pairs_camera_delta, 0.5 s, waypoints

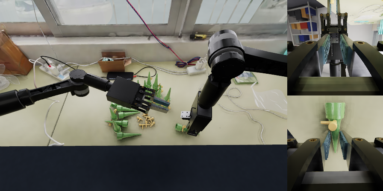R 196 145 530, 8 59 81, 30 -79 54, 18. L 76 41 454, 94 34 -6, 32 -79 52, 19. Base. Head 0 56. Camera 543, 0 -57 -82

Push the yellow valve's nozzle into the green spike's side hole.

R: position x=+0 y=+0 z=+0 grip=+12 | L: position x=+0 y=+0 z=+0 rotation rx=-0.3 ry=+0.5 rz=+0.4 grip=+1 | base forward=+0 left=+0 turn_left=+0.0 | head pan=+0.0 tilt=-0.1
